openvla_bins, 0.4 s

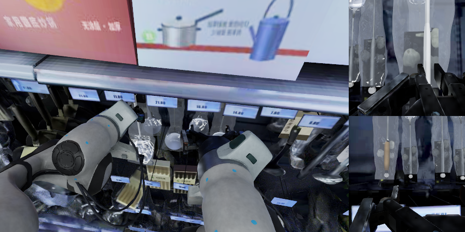R 92 32 535, 3 -38 92, -100 -2 3, 88. L -142 -26 709, 18 -32 93, -98 -11 16, 20. Camera 1605, 0 -73 -69

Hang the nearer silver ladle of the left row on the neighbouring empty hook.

128 128 128 128 128 128 255 128 128 128 128 128 129 61
